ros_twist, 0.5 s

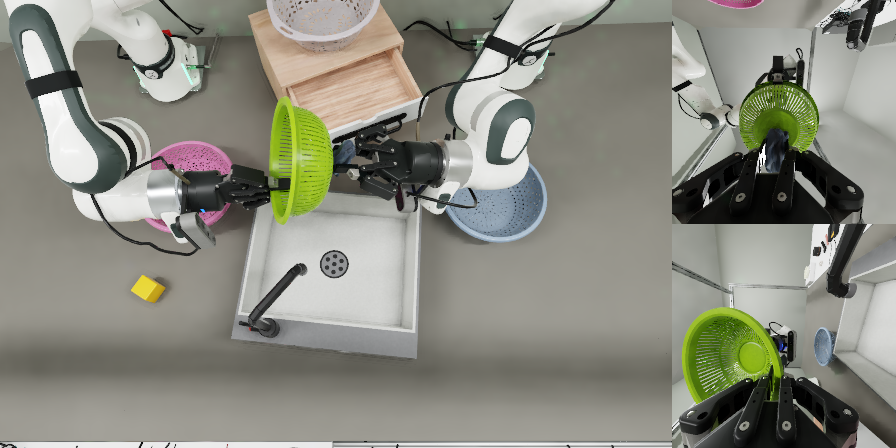R 533 -91 375, -7 100 -4, 4 -4 -100, 12. L 521 13 447, 10 -94 33, 99 11 0, 31. Camera 843 23 1026, -34 -3 -94, 1 100 -4

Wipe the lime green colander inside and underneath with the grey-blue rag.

right_twist: {linear: {x: 0.001, y: 0.001, z: 0.000}, angular: {x: 0.00, y: 0.00, z: 0.00}}
right_gripper: {position: 0.000}
left_twist: {linear: {x: -0.010, y: -0.035, z: -0.098}, angular: {x: 0.00, y: 0.00, z: 0.01}}
left_gripper: {position: 0.000}
